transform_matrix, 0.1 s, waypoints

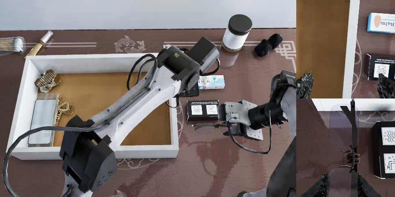R 239 -224 104, 3 57 -82, 100 -6 0, 31. L 351 -72 160, 35 3 -94, 3 -100 -2, 74. Camera -4 -1 860, 42 0 -91, -5 -100 -2
right matrix: 0.056 0.998 0.033 0.239 0.820 -0.064 0.569 -0.224 0.570 -0.005 -0.822 0.104; gripper: 0.031
left matrix: 0.936 0.026 0.351 0.351 0.016 -0.999 0.030 -0.072 0.352 -0.022 -0.936 0.160; gripper: 0.074

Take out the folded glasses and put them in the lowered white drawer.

right matrix: 0.061 0.998 0.032 0.238 0.822 -0.069 0.566 -0.223 0.567 -0.008 -0.824 0.104; gripper: 0.027
left matrix: 0.937 0.019 0.348 0.348 0.013 -1.000 0.020 -0.057 0.348 -0.014 -0.937 0.169
